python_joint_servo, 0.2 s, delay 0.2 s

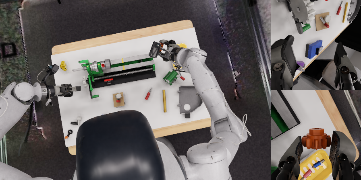R joints -68 -52 72 -88 -80 -41 32, 512 -253 140, 57 39 -73, 79 -49 35, 45. L joints 19 -35 11 -77 -41 -18 -46, 390 189 150, 1 -76 -65, -10 -64 76, 59. Camera 155 -49 1361, 14 -3 -99, -20 -98 0
right.servo_j([-1.183, -0.915, 1.251, -1.531, -1.389, -0.715, 0.565])
right.gripper.move(0.045)
left.servo_j([0.329, -0.616, 0.187, -1.343, -0.712, -0.322, -0.804])
left.gripper.move(0.059)

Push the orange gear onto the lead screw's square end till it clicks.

right.servo_j([-1.286, -0.800, 1.221, -1.732, -1.345, -0.684, 0.490])
right.gripper.move(0.000)
left.servo_j([0.269, -0.621, 0.187, -1.491, -0.587, -0.299, -0.766])
